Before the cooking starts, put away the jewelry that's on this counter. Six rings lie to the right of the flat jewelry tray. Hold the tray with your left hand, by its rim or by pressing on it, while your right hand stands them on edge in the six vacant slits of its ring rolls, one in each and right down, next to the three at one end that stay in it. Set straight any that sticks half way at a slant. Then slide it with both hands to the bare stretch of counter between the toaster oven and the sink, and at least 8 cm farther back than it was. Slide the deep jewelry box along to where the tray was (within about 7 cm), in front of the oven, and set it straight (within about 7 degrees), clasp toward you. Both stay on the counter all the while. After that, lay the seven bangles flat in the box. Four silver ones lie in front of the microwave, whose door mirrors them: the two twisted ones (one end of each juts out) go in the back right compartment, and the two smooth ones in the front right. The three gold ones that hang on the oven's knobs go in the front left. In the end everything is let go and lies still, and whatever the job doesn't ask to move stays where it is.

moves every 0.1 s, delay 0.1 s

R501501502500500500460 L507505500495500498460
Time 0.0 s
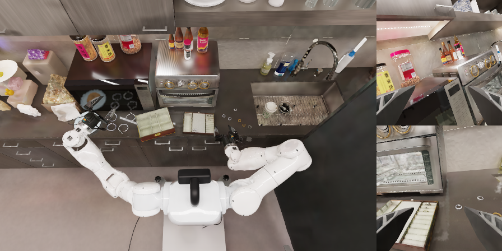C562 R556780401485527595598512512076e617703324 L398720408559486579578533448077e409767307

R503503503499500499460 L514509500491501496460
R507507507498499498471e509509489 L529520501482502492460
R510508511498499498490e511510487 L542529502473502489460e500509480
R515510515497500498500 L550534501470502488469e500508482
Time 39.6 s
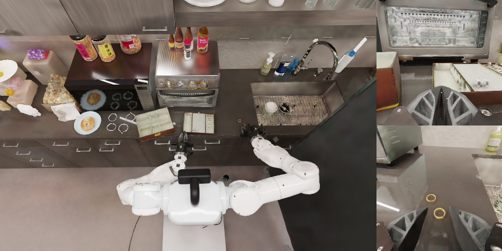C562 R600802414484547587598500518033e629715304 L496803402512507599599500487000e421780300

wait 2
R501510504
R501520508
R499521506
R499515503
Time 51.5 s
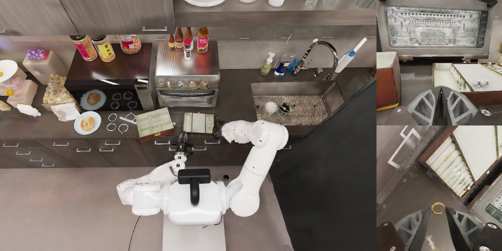C562 R555793407492581558430454555021e577672333 L496803402512507599599500487000e421780300

R468503488493463470500
R468504488493464471500
R473507493496476480500
R479511497498488490500
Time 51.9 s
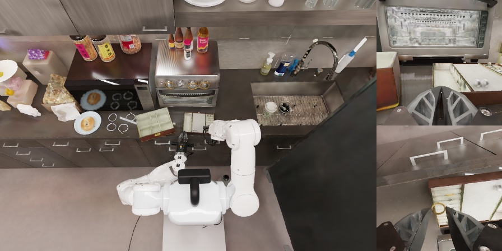C562 R543796402500588548401494513021e553668333 L496803402512507599599500487000e421780300

R486511498499494496500
R491508500
R496508501 L500502500
R498509501 L500503500
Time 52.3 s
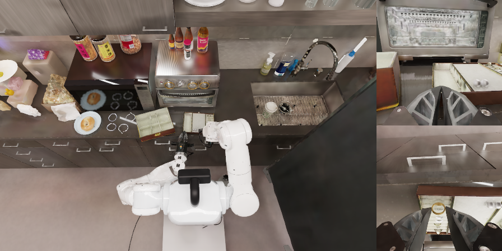C562 R538799401502588547400500504021e547671335 L496803402512507599599500487000e421780300

R500508500e506506507 L500503501
R500507500e507505506 L500503500
R499504502 L500503500
R499503504 L500503501
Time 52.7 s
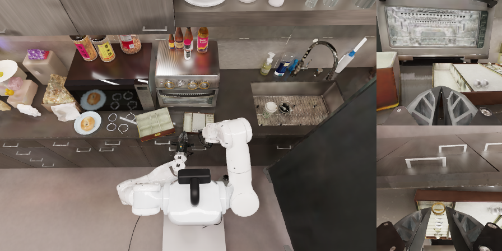C562 R538802401502588547400500504021e548673337 L496803402513506599599500487000e421780300

R499502501 L500503500
R500503497 L500503500
R500503498 L500502500
R500503500 L500503500
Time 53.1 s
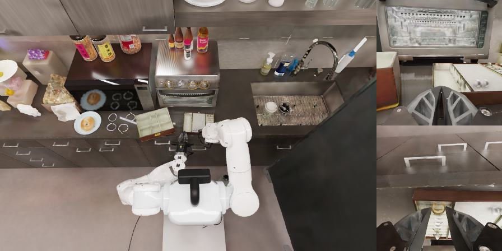C562 R537803402502588548400500504021e548674337 L496803402513506599599500487000e421780300

R500505500 L500503500
R500505500 L500503500
R500502500500500500514 L500502500
R500500500500500500508e506500501 L500501500
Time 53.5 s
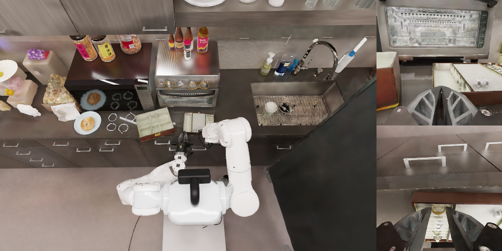C562 R537804402502588547400500505023e548675338 L496803402513506599599500487000e421780300

Re506500501 L500501501
hold
hold
hold
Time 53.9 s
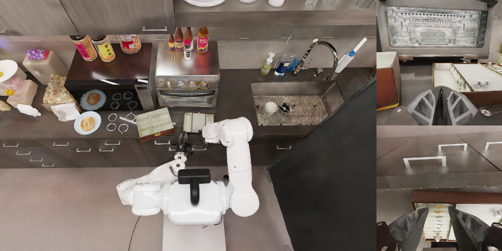C562 R537804402502588547400500505029e549675338 L496803402512507599599500487000e421780300

hold
R500490499 L500494500
R500481500 L500487500
R505479504501511508471 L499479503498504502500
R510483505501521515471 L498471506497506504500
R514490506501528521485 L494472513493511510500
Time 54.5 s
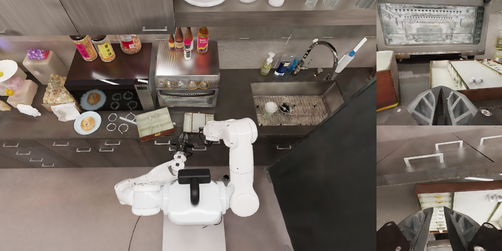C562 R539798402501588547401493515008e554671336 L497801400516514598599503483000e417777301

R515495507501532524500 L496481514487517515500
R517500506501534525500 L491482518485520518500
R516501506501533525500 L492483519484522519500
R516502506501532524500 L490483521485522520500
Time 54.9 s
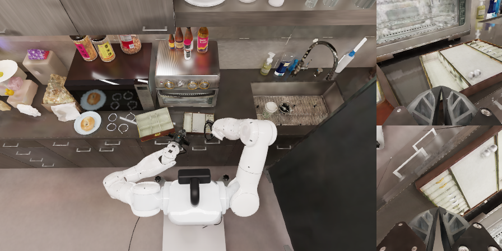C562 R545796405493586550427461556000e572673336 L496800403535544582587517454000e408764308

R515502506501532524500 L490484522485521520500e499467537
R511506505501527521500 L491486522484521520500e507464544
R509510504501522517500e524518501 L495487522484521519500
R503518502500513510500e509517508 L496492521487519517500
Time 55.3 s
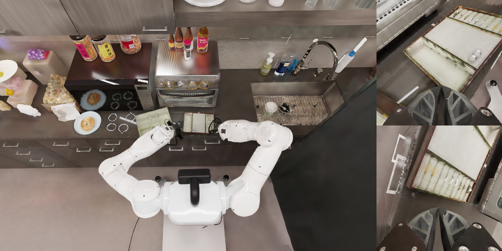C562 R551798408488583555472444578000e588679336 L492800407540577550560519422000e407750323

R499524501500506504500 L497498519488517516500
R497520500 L498509514492512512500
R497513501 L501513513496508508500
R499505502 L502514506497506505500e515485514
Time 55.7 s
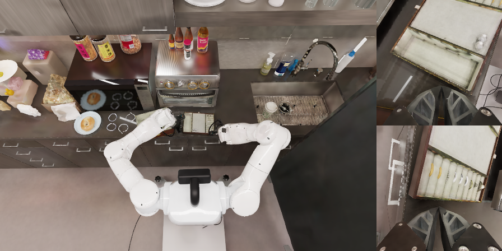C562 R551806408488582556483443580000e590686339 L490804411532591526538512408000e415736338

L503505507500504503500e510486510
L501498507502502502500
L503495505
L505493504
